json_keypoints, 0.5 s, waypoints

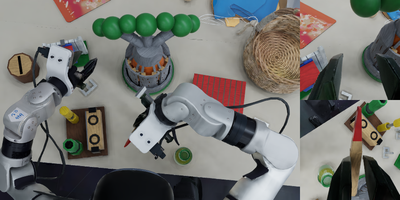R 212 17 179, -19 52 -84, 61 73 31, 14. L 376 158 169, 81 -40 -43, -37 -92 14, 39. Camera 96 -14 917, 24 2 -97, 7 -100 0
{"right": {"points": [234.7, -44.5, 279.7, 201.8, 5.1, 174.1, 222.3, 29.7, 184.7]}, "left": {"points": [278.9, 206.1, 220.3, 365.2, 131.3, 173.2, 387.3, 185.5, 164.8]}}

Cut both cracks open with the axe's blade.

{"right": {"points": [279.7, -99.0, 307.5, 258.0, -2.0, 239.5, 277.9, 1.5, 241.2]}, "left": {"points": [274.6, 176.2, 219.3, 297.7, 55.2, 210.2, 350.4, 79.8, 204.6]}}
